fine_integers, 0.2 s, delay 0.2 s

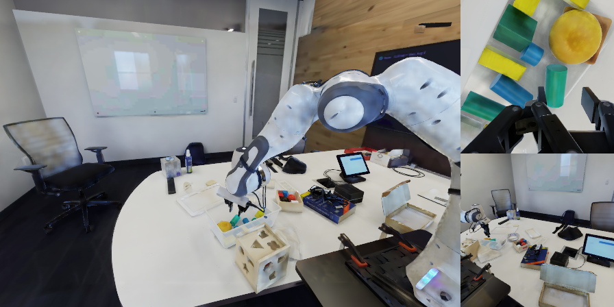R 558 369 92, 16 3 -99, 69 71 13, 42. Camera -149 619 671, 90 -28 -35, -29 -96 2
55791,36855,9158,11408,27809,1296,4246

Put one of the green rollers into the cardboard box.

56319,37013,5316,11161,27922,1317,4217
